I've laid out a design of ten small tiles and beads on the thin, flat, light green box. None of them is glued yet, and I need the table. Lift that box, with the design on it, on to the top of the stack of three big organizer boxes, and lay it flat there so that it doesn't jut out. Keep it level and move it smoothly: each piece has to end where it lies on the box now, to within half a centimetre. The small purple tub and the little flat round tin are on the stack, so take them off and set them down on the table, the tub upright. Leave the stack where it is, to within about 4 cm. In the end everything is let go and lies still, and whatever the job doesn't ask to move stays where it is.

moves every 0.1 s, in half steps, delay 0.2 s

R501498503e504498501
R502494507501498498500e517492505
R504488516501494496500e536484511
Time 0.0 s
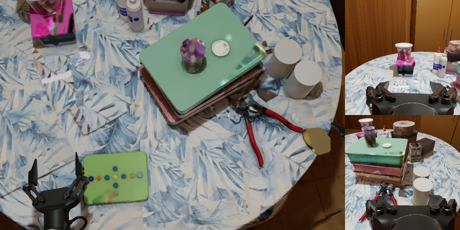C573 R599731326445558561574498568090e612712197 L438730298485527595599497517090e467710141

R505482525502490494500e554474521
R506476533502488492500e571464528
R505470539501486490500e583452536
R498468546502484488500e593440545
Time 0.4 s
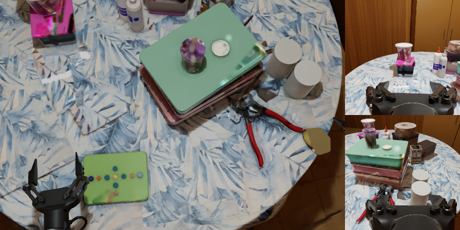C573 R599727330444558559570496571090e620707201 L438730298485527595599497517090e467710141

R491466550500482487500e596428557
R482466553498480487500e598416570
R474468557498478487500e594404581
R463472558496478486500e586394594
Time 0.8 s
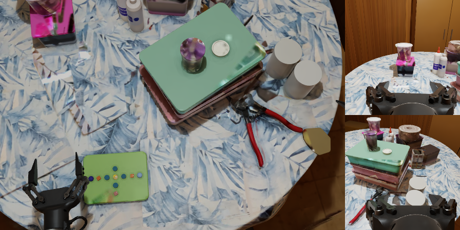C573 R597720340442562553561491578090e637695211 L438730298485527595599497517090e467710141

R454478559494478486500e576386607
R442482559492476485500e561380619
R430490556491476482500e544378629
R421498553489478482500e526380634
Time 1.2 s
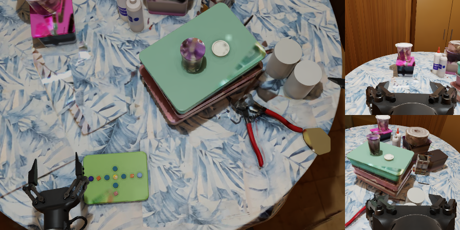C573 R589715352439567542549490587090e651674230 L438730298485527595599497517090e467710141

R412508548488478484500e506382638
R407518543488480484500e487388638
R403526537488482484500e469396635
R397534527488482484500e453408632
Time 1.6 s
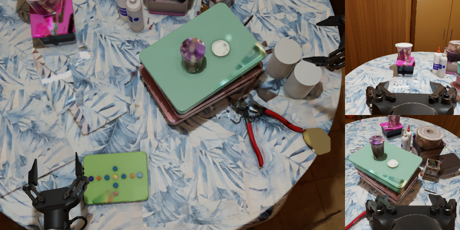C573 R572715362441575530537492593090e653653255 L438730298485527595599497517090e467710141

R397542521488484484500e440420626
R403540516491484482500e430428617
R404538512492486485500e426440605
R411544502491488487500e424452592
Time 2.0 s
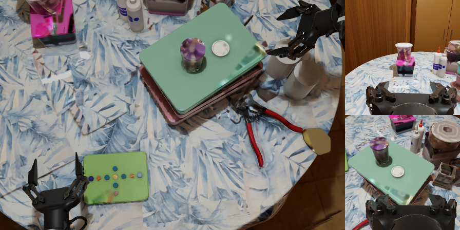C573 R553721367446582518527496596090e644637278 L438730298485527595599497517090e467710141

R421542499493490487500e428464578
R432538496495490488500e434474565
R445532496495492490500e442480551
R462526495495494494500e455486536
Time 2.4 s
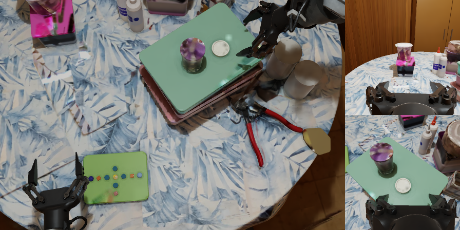C573 R537728368452587511521499598090e632629293 L438730298485527595599497517090e467710141

R478516497e475492521
R492510500e489498509
R497504501
hold
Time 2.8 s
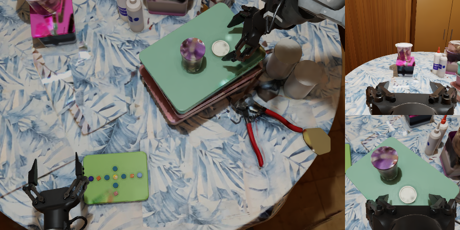C573 R532732367453588508518500598090e625627298 L438730298485527595599497517090e467710141

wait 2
L502492501
L502486501
L522458517495508503500e456508514
L538436533491514503500e432522538
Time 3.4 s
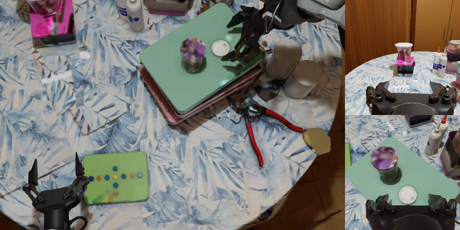C573 R532732367453588508518500598090e625627299 L438729298485528595599497517090e465711142

L553430546492518506500
L557450545490518505500
L557460545488518505500
L535470530495512503500e342476552
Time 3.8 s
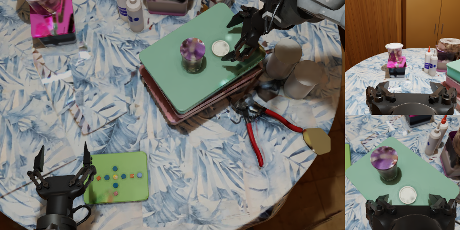C573 R532732367453588508518500598090e625627299 L447721305494537593600501506090e450713150

L539490529491516508500
L555500538486518504500
L553498544487518509500e339430628
L553500546487518509500
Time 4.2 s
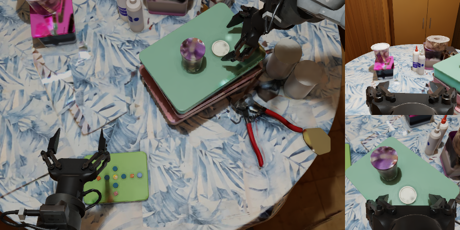C573 R532732367453588508518500598090e625627299 L456717312503543590600502496090e423708167

L557500547487520509500
L553498546487520507500e428432631
L550500547487518507500e441426630
L550500549487518509500
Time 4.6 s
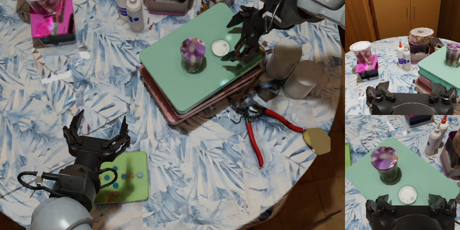C573 R532732367453588508518500598090e625627299 L468717320513552584598504482090e402696193

L550500547487518509500
L550500547487518507500e482422618
L550500549486518506500e489412616
L545500550487518507500
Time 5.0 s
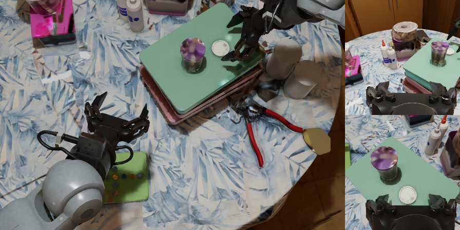C573 R532732367453588508518500598090e625627299 L480717329522561577595505469090e395682217

L545498550487518509500
L550502549485516508500e519406602
L545498552487516507500
L543500551487516507500
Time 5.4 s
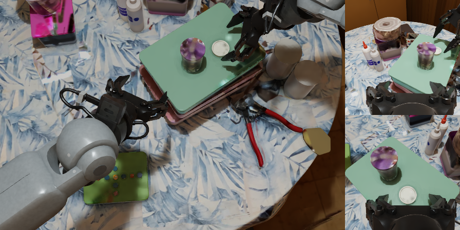C573 R532732367453588508518500598090e625627299 L491717337529569566590504456090e397666237

L545504550486516506500e545404585
L545500550487516507500e551402579
L517500534494508506500
L512500529496506505500
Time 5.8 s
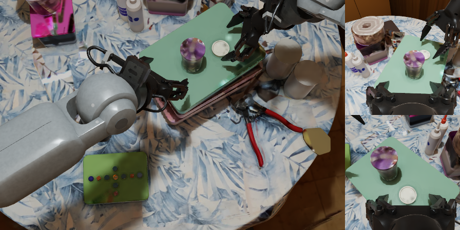C573 R532732367453588508518500598090e625627299 L503718346535576554583502444090e404650253

L522504524492508504500e536456534
L525498527493508502500e541446538
L513496527495506503500
L509500519497504503500
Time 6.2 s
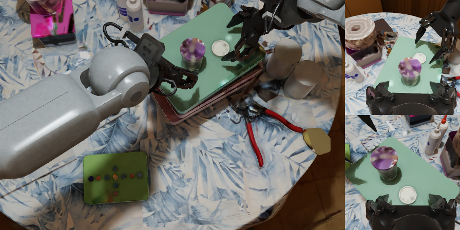C573 R532732367453588508518500598090e625627299 L507718350537579549579501439090e411641261

L510500516497504503500e528460519
L511500512e530448518
L500498513
L501502509497502501500
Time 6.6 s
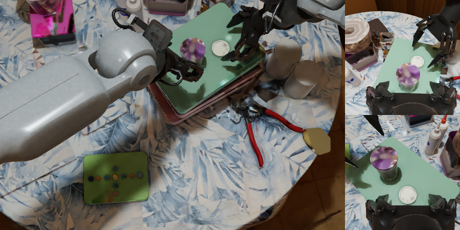C573 R532732367453588508518500598090e625627299 L510717353537581546577500437090e416634265

L508502509e527462513
L509498513497504501500e535450515
L501498511
L495500509
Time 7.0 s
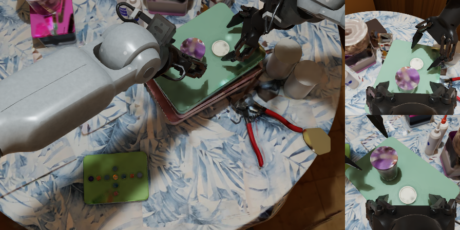C573 R532732367453588508518500598090e625627299 L512718354538582543576499435090e420628267

Le506488502
Le506488502
hold
hold
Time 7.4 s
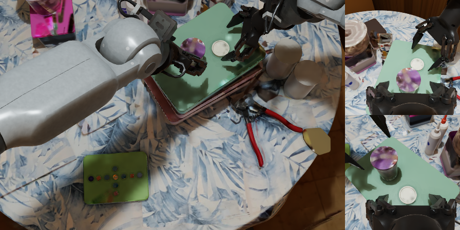C573 R532732367453588508518500598090e625627299 L512718355538582543576500435090e423624268

hold
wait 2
R500502500501500498480 L502504501
R498504499501500498480 L503506503
R497514497500500500485 L506522508e524486512
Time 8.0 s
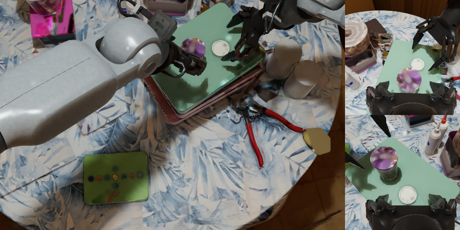C573 R532732367454588509518500598085e625627299 L512718355537582543576500435090e424624269

R497526497 L509536511e530492518
R494530498e481492513 L508544515
R494528500e479490514 L509544518
R500518500 L507534511
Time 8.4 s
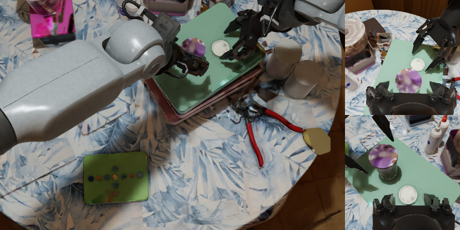C573 R531736367453588509518500598070e624627300 L514723357538582543576500435090e427624271

R500510500 L502520507
R500506500 L501508504
L502504501
R499500502500500500460 L502502501500500500460
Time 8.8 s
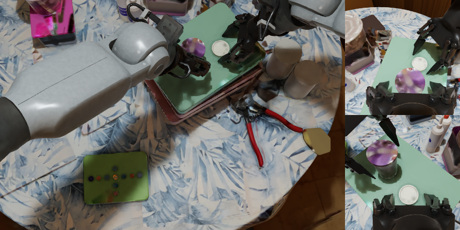C573 R531738367454588509518500598070e622626301 L514728359537582543576500435090e429627273

R499498502500500500460 L500500500500500500460
R500498500500500500468 L500500500500500500463
R498500499500500500487 L500500500500500500482
R500500500500500500487 L500500500500500500485
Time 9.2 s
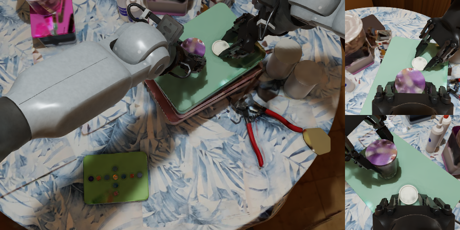C573 R531738367454588509518500598043e621627301 L515728359538582543576500435058e430627273

R500500500500500500487 L500500500500500500485
L500500500500500500485
R503492499 L499492497
R503486499 L499484497
R508468500e505476491 L495460494e497464489
R513454500e509468486 L494440494e495452484
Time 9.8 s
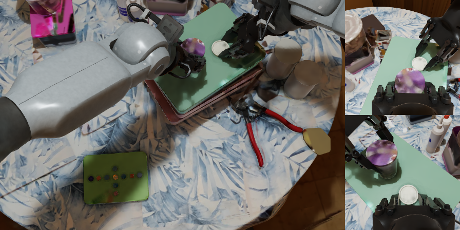C573 R531737367454588508518500598043e622625301 L514728359537582543576500435058e429625272

R510456503 L493448496
R506470502 L497468497
R506488500 L502486494
R504496501 L503492499
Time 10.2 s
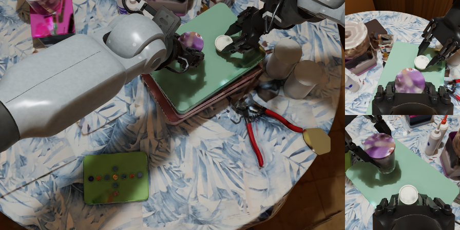C573 R532730367454588509518500598043e623622299 L513719358537582543576500435058e428620270

L503496499
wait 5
R501500496 L496500499
R500500492 L492500498
R498500474 L476500488500502500490
R497500457500496500490e510486486 L462500480500504500490e479476479
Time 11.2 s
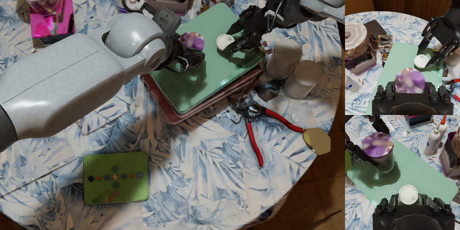C573 R533730366454588509518500598043e624621298 L513718357537582543576499435058e427618269

R492500437e517484480 L446502473500506500490e468472469
R491498428500494500490 L437502466501508503490
R492496445 L451504474
R494496446 L456502472500504500490
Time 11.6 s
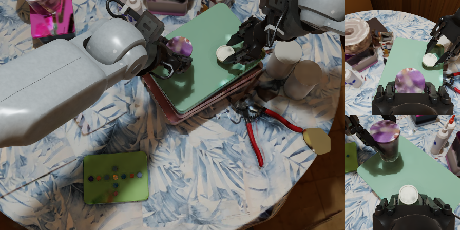C573 R532730355454589507516500599043e627620295 L503718352539582542573500432058e422615264

R494498437500496500490 L449500468498508499490
R491498441e512484483 L449502474e480476471
R492500443499496502490e507480483 L453500475500504500490e482474471
R493504435502494501490 L445502466500508500490
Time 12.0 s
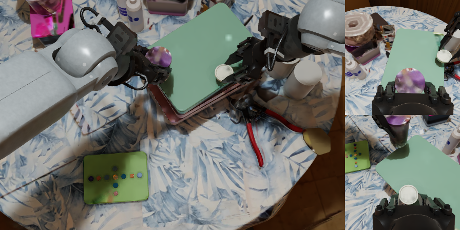C573 R531730344454588506514501599043e631620290 L493718347540582540571500430058e415613258

R491502441 L448504473
R494514446500496500490 L455502476500504500490
R493528441e499490496 L454500471500506500490
R494532437498496499490e494484500 L448502473500504500490
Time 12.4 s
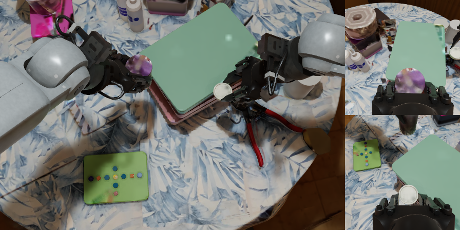C573 R530731334454588506511499599043e633618288 L484718342542582538568500426058e410610251

R496538440498494499490 L454502473500506500490
R494544446 L454502473e480490469
R495554436498496499490 L449502474500504500490
R495536455e488496513 L468500482
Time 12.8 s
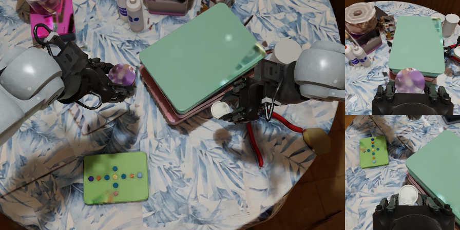C573 R529739324454588505509499600043e633618288 L474718336543582537565500424058e405609245

R497540461497496501490e481496519 L466502481500504500490
R497552461 L456500474500506500490
R500558454 L448502473500504500490
R499562462498496499490 L446502471500506500490
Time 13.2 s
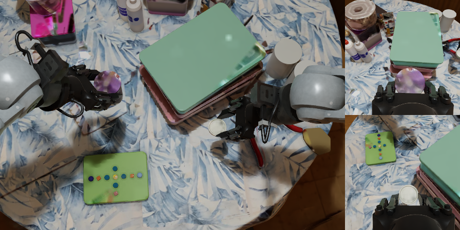C573 R528747316453588504507499600043e630620291 L466718332545582536563500422058e402608239

R497568476 L441502467500508500490
R501558484 L449502476e474514463
R501558490 L450506478500502500490e474520463
R499562497 L446510473500506500490
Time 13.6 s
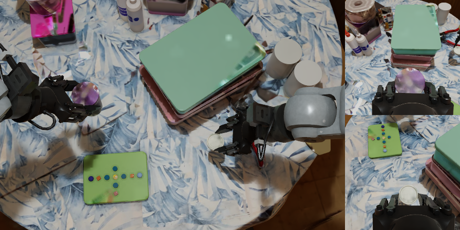C573 R528759311453588503506500600043e626624297 L455718326546582534559500420058e397609231

R502556494 L449512476
R500552492 L450522478500502500490
R497554497 L451534476500506500490
R499556496 L446542473
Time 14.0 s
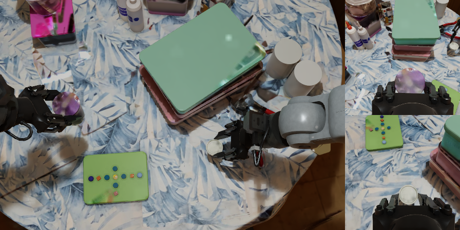C573 R528769311453588503506500600043e621630302 L446720321548582532556500417058e393612225

R500546494 L449546476500504500490e481536481
R499538496 L449550474e480540483
R497534497 L449554474498504499490
R497522497 L465536483
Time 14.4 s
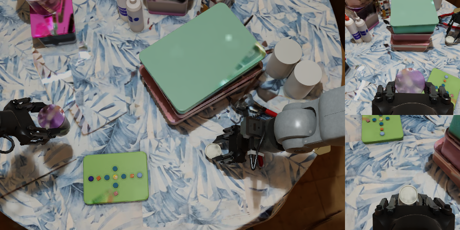C573 R528778311453588503506500600043e617635306 L436729316549582531553500415058e391616222

R497512497 L463538484499502502490
R496506501 L457544478500504500490
R496506501 L447558469498504499490
R496504499 L460540481e492528493
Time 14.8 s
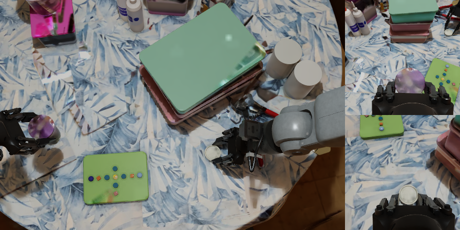C573 R528782311453588503506500600043e615637307 L429737312550582529550500414058e389621221

R496502499 L464540482499502502490e492530493
L460544481500504500490
L449556474498504499490
L462538482
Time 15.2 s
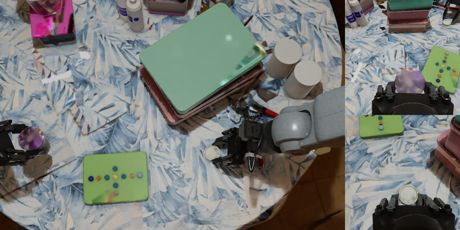C573 R528782311453588503506500600043e614637308 L422745308551582528548500412058e387626220

L467542484499502502490
L469554484
L468558482497502501490
L478554489
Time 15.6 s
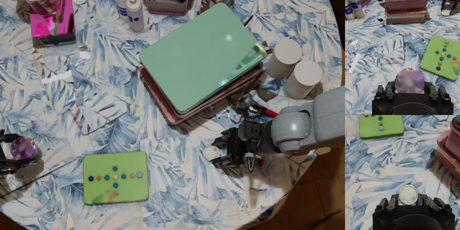C573 R528782311453588503505500600043e614638308 L415754304551582527546500411058e387631221

L489550496e500536513
L495546496e500536508
L494534498
L494528500
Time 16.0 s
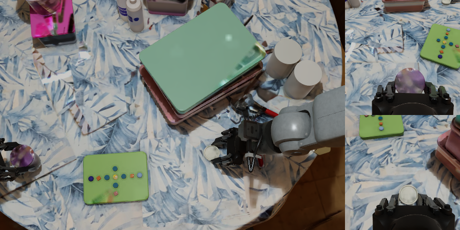C573 R528782311453588503505500600043e614638308 L413764303551582526546499411058e387637224

L497522501
L500518500
L500516500
L500514500
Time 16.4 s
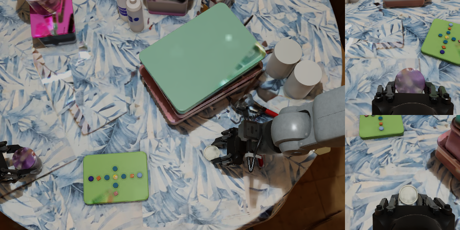C573 R528782311453588503505500600043e614638308 L412769302551582526546499411058e388640226

L499512502
L499510502
L499510502
L500510500
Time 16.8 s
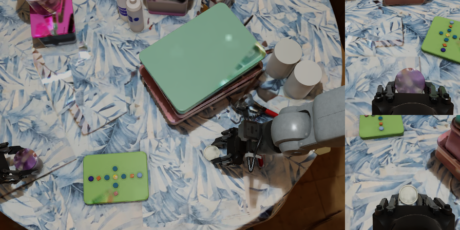C573 R528782311453588503505500600043e614638308 L412771302551582526546499411058e388642227

R500500500500500500520 L500506500500502500523
R500500500500500500520 L500504500500502500523
R500500500500500500516 L501504498500500500519
R500498500500500500505 L501504498500500500505
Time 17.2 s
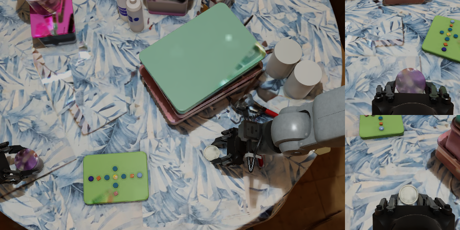C573 R528782311453588503505500600057e614638308 L412772303551582526545500411075e388643227

L501504496
hold
hold
hold
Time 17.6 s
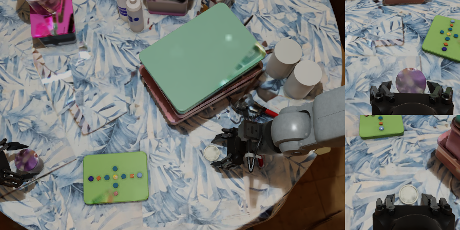C573 R528782311453588503505500600061e614637308 L412772303551582526545500411080e388642227

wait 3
R500496500 L498492499
R500490500 L496482499
R497478501 L495456494499502502500
R494470500 L497438489499504504500
R468476490499498496460 L528442485499514510500
R443488480500494492460 L555460479495522517500
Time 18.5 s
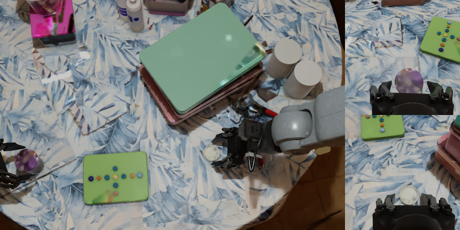C573 R528779311453588503505500600061e614636308 L411765301550583524544500410080e387638225

R450492485501494496460 L550478486497516510500
R450498478500494494467 L547490489498514508500e501490498
R443502476499494489479 L548500481495516515500e503490505
R424498468500490494492 L563496486496520513500
